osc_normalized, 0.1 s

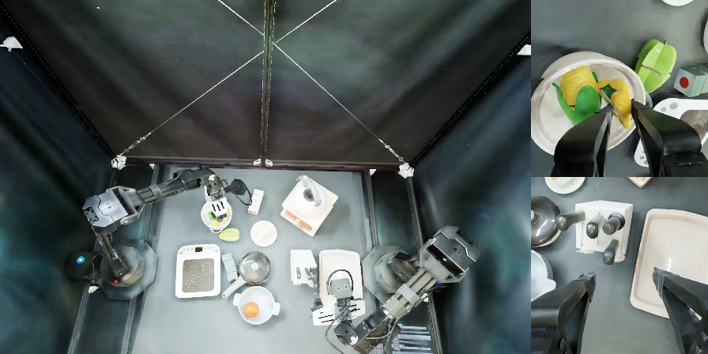R -86 -200 178, 62 18 -76, 21 -98 -7, 55. L 181 154 66, -32 -13 -94, -85 -38 35, 15. Camera -196 5 1225, 43 -1 -90, 2 -100 2

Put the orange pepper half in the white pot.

[0.020, 0.049, 0.060, -0.024, 0.000, 0.055, -0.42, 0.002, -0.003, -0.029, 0.000, 0.000, 0.000, 1.00]
